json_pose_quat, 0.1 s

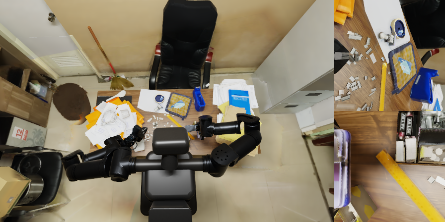R 264 -259 92, 0 -9 -100, 100 7 -1, 99. L 283 172 132, 62 -51 -60, -63 -78 0, 0. Camera -36 10 1388, 35 0 -94, -2 -100 0
{"right": {"position": [0.264, -0.259, 0.092], "rotation": [0.029, 0.680, 0.731, -0.034], "gripper": 0.099}, "left": {"position": [0.283, 0.172, 0.132], "rotation": [0.151, 0.843, -0.299, 0.422], "gripper": 0.000}}

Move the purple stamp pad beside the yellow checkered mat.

{"right": {"position": [0.279, -0.236, 0.093], "rotation": [0.030, 0.652, 0.757, -0.032], "gripper": 0.059}, "left": {"position": [0.287, 0.150, 0.124], "rotation": [0.167, 0.831, -0.315, 0.428]}}
